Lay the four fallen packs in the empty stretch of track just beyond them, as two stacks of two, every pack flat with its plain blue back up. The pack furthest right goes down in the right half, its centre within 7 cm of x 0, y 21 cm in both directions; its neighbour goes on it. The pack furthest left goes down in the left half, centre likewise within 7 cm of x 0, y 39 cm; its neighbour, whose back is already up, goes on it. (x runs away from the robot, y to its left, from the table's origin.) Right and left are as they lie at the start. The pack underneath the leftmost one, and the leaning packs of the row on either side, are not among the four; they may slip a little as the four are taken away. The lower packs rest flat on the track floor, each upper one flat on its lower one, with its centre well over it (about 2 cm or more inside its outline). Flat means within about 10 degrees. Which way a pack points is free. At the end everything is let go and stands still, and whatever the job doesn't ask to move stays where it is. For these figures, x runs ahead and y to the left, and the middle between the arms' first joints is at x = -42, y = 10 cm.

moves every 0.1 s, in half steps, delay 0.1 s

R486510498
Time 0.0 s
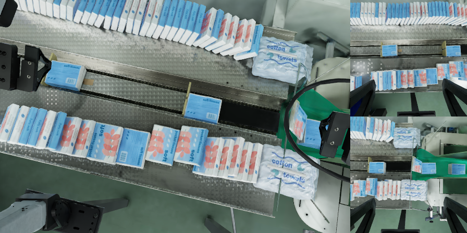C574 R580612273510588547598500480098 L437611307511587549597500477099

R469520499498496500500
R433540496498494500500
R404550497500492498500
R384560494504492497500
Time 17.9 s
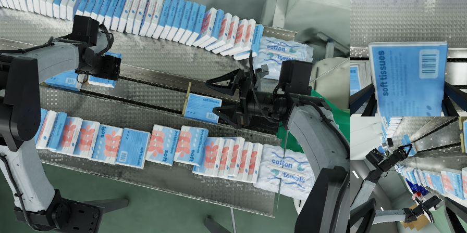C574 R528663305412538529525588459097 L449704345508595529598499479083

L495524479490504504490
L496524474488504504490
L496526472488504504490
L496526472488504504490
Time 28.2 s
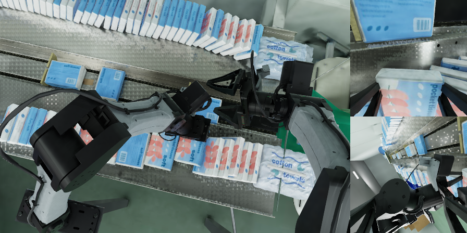C574 R529663306412538529525588459097 L520706293537593495590463476079

L486452502
L475440510495496495490
L464436518490492487490
L446442533482486474490
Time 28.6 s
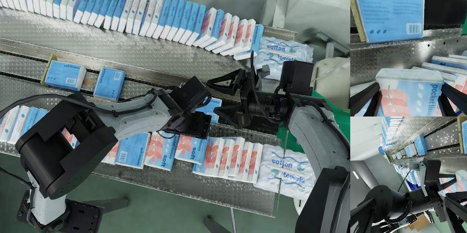C574 R529663306412538529525588459097 L519697296541591497589459478079

L438448534474484464490
L437452536469484454490
L447446539467484444490
R496498501499500504500 L463438538468486436490
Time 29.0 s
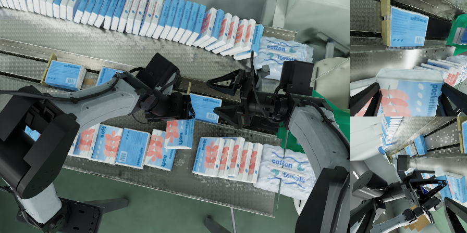C574 R529663306412538529525588459097 L506690305557582494582443497079

R490498500499500506500 L471432535469486432490
R480496501498502514500 L490426524471486432490
R471496498499502522500 L500424516469484432490
R465498495498502529500 L513424508472486434490
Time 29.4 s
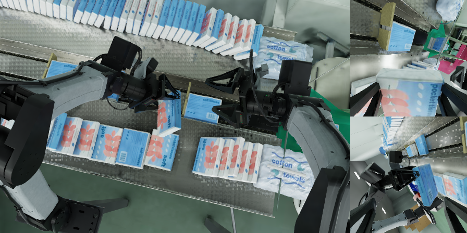C574 R527663306412536530521588458097 L500683311578562493562423517079

R465492497499502531500 L520422509474486433490
R466484501503502530500 L518426511477486441490
R470480505505500530500 L516428514479486445490
R472482502504500528500 L515430516484488452490
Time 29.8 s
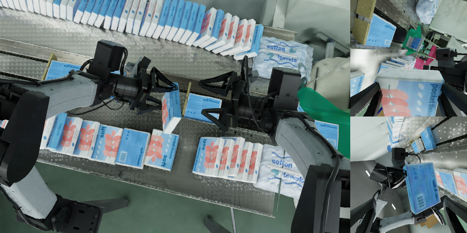C574 R521663305408525531509589455097 L502676312592539497538414534079

R474484504504500526500 L513434516487490455490
R478492499501500522500 L511438517492492459490
R480494499501500520500 L506448515492494463490
R486494498502500516500 L504466510492498473490
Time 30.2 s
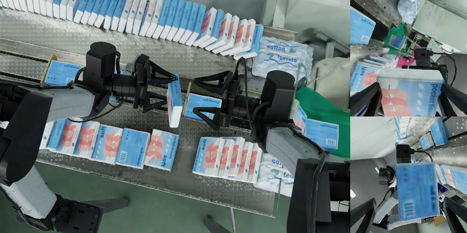C574 R517662306407515532499589454097 L504668315598521503518411541079

R490496498504500512500 L501482506493500479490
R495498495503498508500 L498492500496502486490
R497502492 L495502497497502492490
R499506492 L495508497497504494490
